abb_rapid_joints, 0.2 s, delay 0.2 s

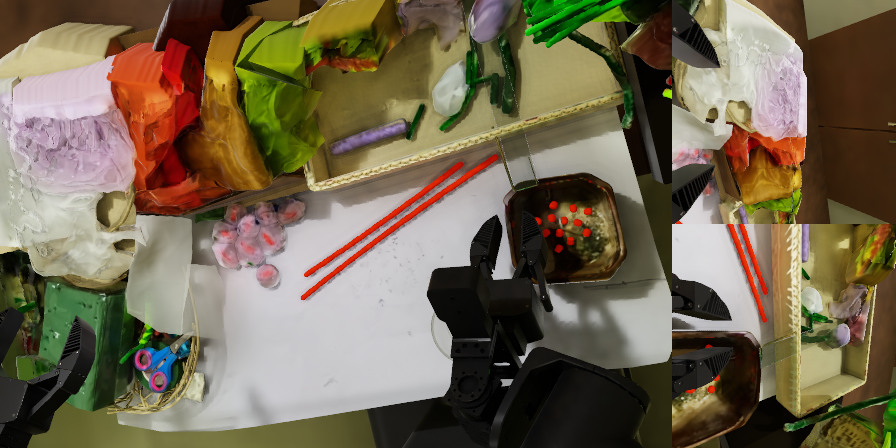R joints 9 -36 39 -123 -56 31 -66, 334 -176 55, 66 -17 -73, -8 -98 15, 29. L joints 24 15 29 -153 4 70 -40, 372 331 252, 79 -22 -58, -27 -96 -1, 94. Camera 394 -284 855, -1 37 -93, -24 -90 -36
T_ROB_R: MoveAbsJ [9.3,-36.4,38.8,-122.7,-55.9,30.6,-65.7], vmax, fine, tool0;
T_ROB_R: g_MoveTo 29.4;
T_ROB_L: MoveAbsJ [24.1,14.7,29.4,-153.0,3.5,69.8,-39.6], vmax, fine, tool0;
T_ROB_L: g_MoveTo 94.4;

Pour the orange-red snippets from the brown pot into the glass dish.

T_ROB_R: MoveAbsJ [9.1,-35.6,39.1,-121.2,-55.1,29.8,-65.2], vmax, fine, tool0;
T_ROB_R: g_MoveTo 0.0;
